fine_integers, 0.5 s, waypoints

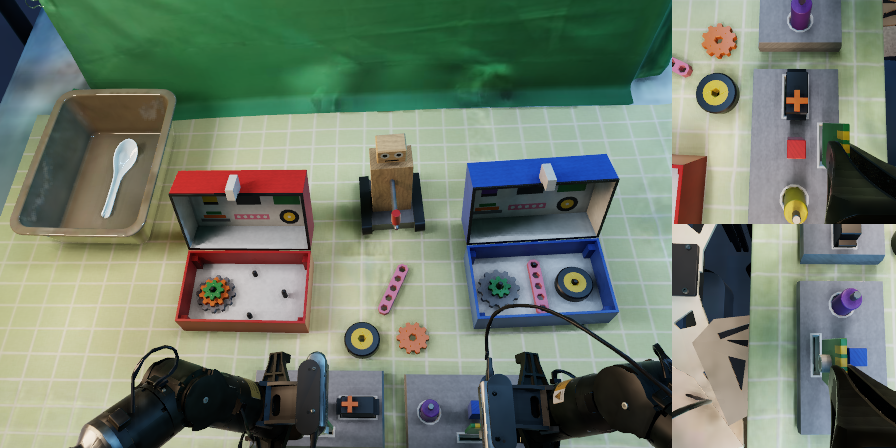R 134 -126 95, 1 43 -90, 100 2 3, 4. L 131 111 90, 4 -44 -90, -100 -2 -3, 5. Camera -2 5 851, 49 10 -87, 5 -100 -8
13417,-12595,9458,-19535,-20109,-4702,444,13115,11122,9025,19887,-19709,5007,454

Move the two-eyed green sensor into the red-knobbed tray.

13447,-12118,8367,-19465,-20080,-4833,0,13096,11429,8049,20010,-19631,4872,0
